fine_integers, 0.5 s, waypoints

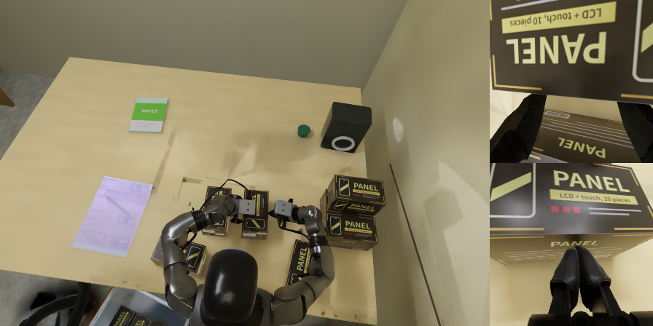R 340 -103 66, 17 80 -58, 98 -9 17, 0. L 340 8 70, 25 -38 -89, -96 -1 -27, 67. Camera -100 -15 1121, 53 2 -85, 8 -100 2
34046,-10342,6571,-17139,-17057,-10466,0,33956,847,6951,20587,-21436,7096,6684

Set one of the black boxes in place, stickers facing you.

33923,-10842,6372,-17029,-17332,-10382,0,33801,1481,6767,20184,-21657,7301,6572
